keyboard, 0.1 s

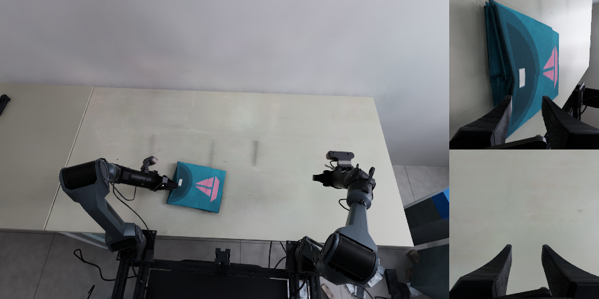R 387 901 361, 2 91 41, 100 1 -6, 37. L -201 992 363, 78 62 2, 62 -76 -18, 40. Camera 1044, 1 88 47, 100 -1 0

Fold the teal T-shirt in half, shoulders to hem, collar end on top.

L> a4 r11 i1
